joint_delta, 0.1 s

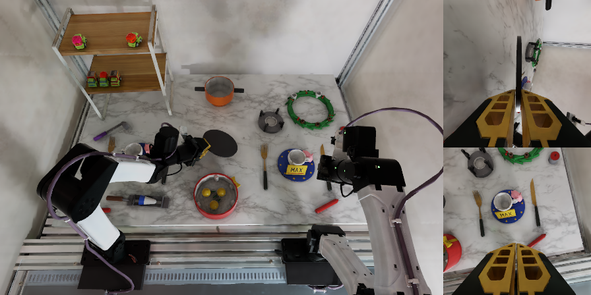R joints -3 49 53 -67 1 6, 196 -325 192, 44 -6 -90, -20 -98 -3, 0. L joints -29 99 36 34 22 -78, 336 32 91, 51 -74 -45, 26 -36 89, 6. Camera -109 -6 850, 50 -1 -86, -1 -100 1

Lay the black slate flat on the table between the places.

R403467469562480425500 L501566489597472483494
